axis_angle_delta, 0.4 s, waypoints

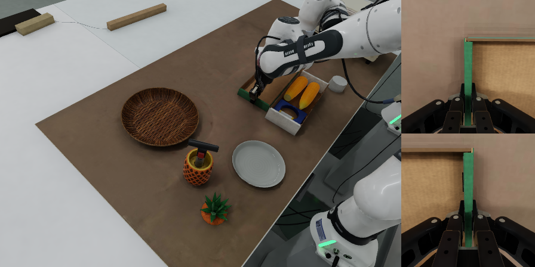R 547 -147 17, 2 -11 -99, 9 -99 11, 10. L 513 188 17, 0 5 -100, 9 -99 -5, 10. Camera 237 973 761, 33 -52 -79, -74 -66 13

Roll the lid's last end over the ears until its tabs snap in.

right position: -0.3 0.2 -1.9; rotation: -0.15 0.77 -0.62 0.7; gripper: 0.0
left position: -0.1 -0.2 0.4; rotation: 0.99 0.15 -0.01 3.3; gripper: 0.0
